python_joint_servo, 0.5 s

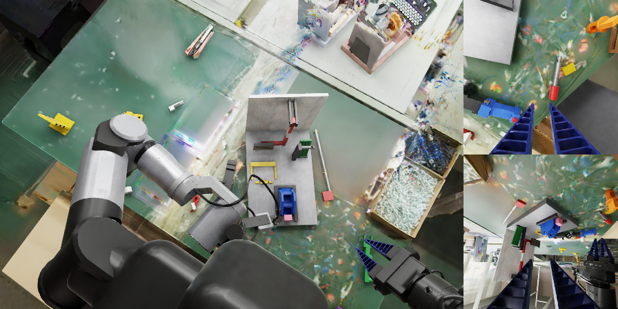R joints 0 -54 -12 -113 -97 76 21, 319 -225 208, 25 65 -72, -96 23 -12, 27. L joints -54 44 -76 -133 50 80 30, 164 39 83, -1 -23 -97, -63 -76 18, 24. Camera 118 25 1130, 24 15 -96, 53 -85 0
right.servo_j([0.004, -0.937, -0.210, -1.969, -1.699, 1.333, 0.365])
right.gripper.move(0.027)
left.servo_j([-0.936, 0.775, -1.324, -2.323, 0.874, 1.397, 0.520])
left.gripper.move(0.024)

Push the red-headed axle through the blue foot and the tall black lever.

right.gripper.move(0.028)
left.servo_j([-0.945, 0.714, -1.377, -2.311, 0.833, 1.368, 0.654])
left.gripper.move(0.023)
